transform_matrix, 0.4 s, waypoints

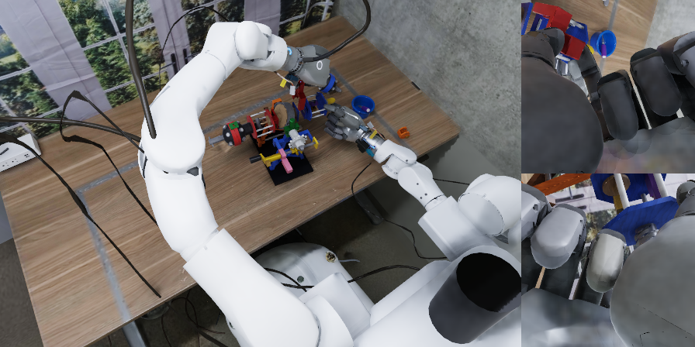R 507 -266 194, 50 78 37, -75 17 64, 67, tips -67 -116 238, -68 -200 238, -24 -130 145, -1 -129 144, 15 -131 138. L 518 -182 334, 57 -13 -81, -22 -98 1, 12, tips -51 158 218, -52 178 219, -26 152 124, -7 162 127, 13 158 114. Camera -15 290 1093, 42 -27 -87, -54 -84 0
right matrix: -0.440 -0.748 0.497 0.507 0.599 0.167 0.783 -0.266 -0.669 0.642 0.375 0.194; gripper: 0.067; thumb: -0.067 -0.116 0.238; index: -0.068 -0.200 0.238; middle: -0.024 -0.130 0.145; ring: -0.001 -0.129 0.144; little: 0.015 -0.131 0.138
left matrix: 0.793 -0.218 0.569 0.518 -0.172 -0.976 -0.134 -0.182 0.585 0.008 -0.811 0.334; gripper: 0.012; thumb: -0.051 0.158 0.218; index: -0.052 0.178 0.219; middle: -0.026 0.152 0.124; ring: -0.007 0.162 0.127; little: 0.013 0.158 0.114

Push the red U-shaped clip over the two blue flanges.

right matrix: -0.440 -0.749 0.496 0.507 0.599 0.167 0.783 -0.266 -0.669 0.642 0.375 0.194; gripper: 0.025; index: -0.067 -0.199 0.238; little: 0.015 -0.132 0.138
left matrix: 0.794 -0.217 0.568 0.518 -0.172 -0.976 -0.133 -0.183 0.583 0.008 -0.812 0.329; gripper: 0.000; index: -0.052 0.178 0.218
